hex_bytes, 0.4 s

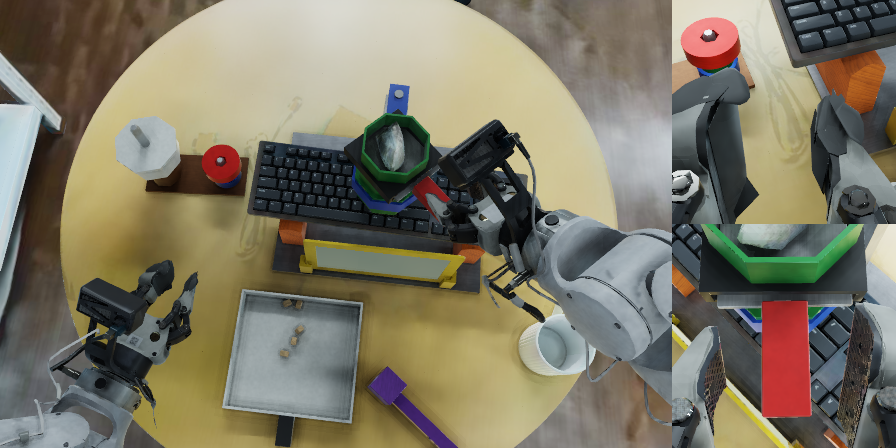R 136 603 246, -50 58 64, 79 0 62, 49. L -207 701 159, 38 20 90, 92 3 -40, 23. Camera 918, 0 95 31, 100 0 0

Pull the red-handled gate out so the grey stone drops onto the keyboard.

8008008008008008009587FA7687988DE8407B7CD2
